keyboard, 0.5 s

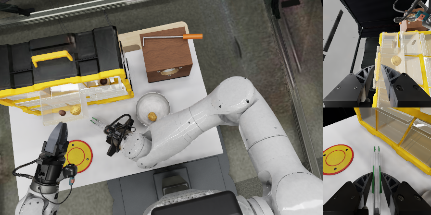R -185 988 101, -53 79 32, 52 0 86, 20. L -288 743 94, 29 -23 93, 7 97 21, 26. Camera 1025, 0 98 20, 100 0 0

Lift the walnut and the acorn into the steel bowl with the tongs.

R> a20 r91 s41 i3 q15 j7 x20 L> a33 r5 s31 k3 e1 j1
